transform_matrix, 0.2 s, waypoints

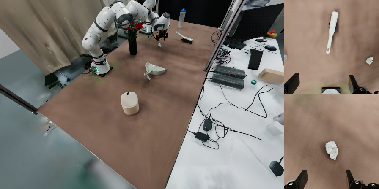R 369 149 131, -25 39 -89, 76 64 6, 72. L 534 513 482, -13 0 -99, -4 -100 0, 88. Camera 887 -1142 830, -33 51 -79, 86 51 -3
right matrix: -0.594 0.765 -0.249 0.369 0.663 0.641 0.386 0.149 0.455 0.064 -0.888 0.131; gripper: 0.072
left matrix: 0.991 -0.038 -0.131 0.534 -0.038 -0.999 0.002 0.513 -0.131 0.003 -0.991 0.482; gripper: 0.088

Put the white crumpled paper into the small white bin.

right matrix: -0.677 0.682 -0.275 0.372 0.565 0.722 0.399 0.185 0.471 0.114 -0.875 0.105
